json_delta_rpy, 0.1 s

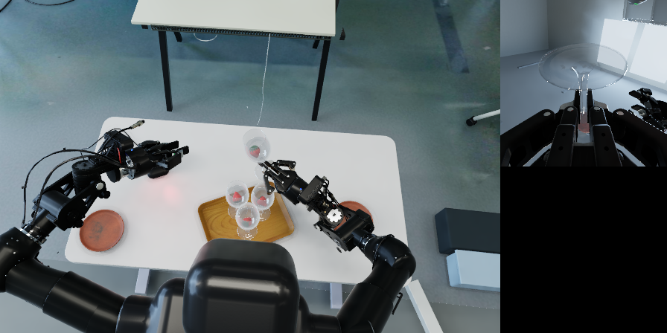R 491 -36 284, 57 82 10, -81 58 -11, 10. L 454 195 396, 63 -65 -42, -53 -76 38, 44. Camera -41 -29 1293, 45 3 -89, 10 -100 2

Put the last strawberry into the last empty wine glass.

{"right": {"position": {"x": -8.6, "y": 4.5, "z": 2.4}, "rotation": {"roll": 3.5, "pitch": 1.6, "yaw": -0.4}, "grip": 0.00}, "left": {"grip": 0.50}}
